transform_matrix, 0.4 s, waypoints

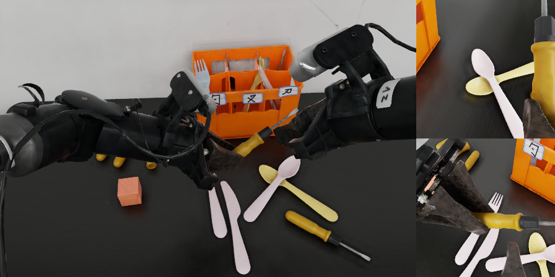R 336 -65 219, 53 49 -69, 64 -76 -5, 49. L 348 18 143, 20 -80 -57, -93 -34 15, 17. Camera 22 38 557, 66 2 -75, -1 -100 -4
right matrix: 0.554 0.643 0.529 0.336 0.421 -0.764 0.489 -0.065 0.719 -0.048 -0.694 0.219; gripper: 0.049
left matrix: 0.314 -0.928 0.198 0.348 -0.497 -0.339 -0.799 0.018 0.809 0.153 -0.568 0.143; gripper: 0.017

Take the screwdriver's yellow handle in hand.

right matrix: 0.830 0.187 0.526 0.350 -0.153 -0.830 0.537 -0.062 0.537 -0.526 -0.660 0.229; gripper: 0.052
left matrix: 0.350 -0.904 0.244 0.355 -0.431 -0.387 -0.816 0.023 0.832 0.181 -0.525 0.155; gripper: 0.000
